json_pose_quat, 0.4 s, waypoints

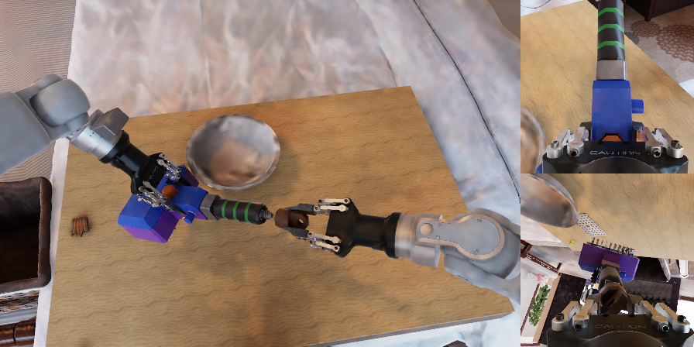R 397 -51 333, 33 86 -39, -94 26 -23, 32. L 472 137 244, -26 -65 -71, -93 37 0, 42. Camera 86 -6 977, 53 0 -85, 0 -100 0
{"right": {"position": [0.397, -0.051, 0.333], "rotation": [0.493, -0.554, 0.621, 0.253], "gripper": 0.032}, "left": {"position": [0.472, 0.137, 0.244], "rotation": [0.315, 0.520, -0.765, 0.214], "gripper": 0.042}}

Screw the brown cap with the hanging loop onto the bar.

{"right": {"position": [0.400, -0.045, 0.331], "rotation": [0.493, -0.557, 0.619, 0.253], "gripper": 0.018}, "left": {"rotation": [0.314, 0.520, -0.765, 0.213], "gripper": 0.028}}
